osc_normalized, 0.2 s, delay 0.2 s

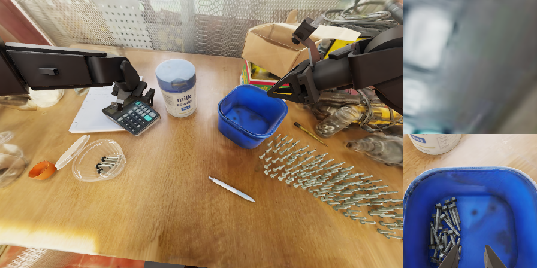R 495 -149 191, 41 52 -75, 78 -62 0, 20. L 595 303 27, 16 4 -99, 18 98 7, 99. Base. Camera 218 26 410, 52 2 -85, 6 -100 1

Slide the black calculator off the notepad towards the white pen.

[0.000, 0.000, 0.000, 0.000, 0.000, 0.000, 0.61, -0.037, -0.005, 0.005, -0.016, -0.002, 0.001, -1.00, 0.000, 0.000, 0.000]
